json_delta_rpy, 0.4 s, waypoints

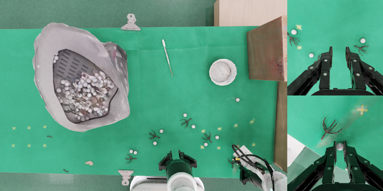R 274 -217 21, -17 0 -98, 65 -75 -12, 13. L 343 55 112, -1 -1 -100, -13 99 -1, 25. Camera 625 126 889, -10 6 -99, 2 -100 -6

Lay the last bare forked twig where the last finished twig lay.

{"right": {"position": {"x": -1.2, "y": 0.3, "z": -4.3}, "rotation": {"roll": -0.1, "pitch": -0.4, "yaw": 0.2}, "grip": 0.23}, "left": {"position": {"x": 11.7, "y": 31.0, "z": 7.0}, "rotation": {"roll": 1.1, "pitch": 0.2, "yaw": 1.1}, "grip": 0.26}}
